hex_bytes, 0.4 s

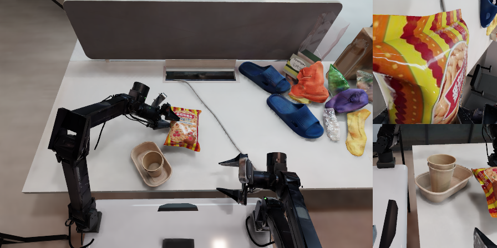R 130 727 245, -97 19 16, 16 1 99, 83. L -35 770 483, 83 55 -2, 55 -83 0, 53. Camera 869, 2 85 53, 100 -2 0

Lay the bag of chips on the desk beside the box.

8008008008008008000B98088477CE8047FB7F86E5
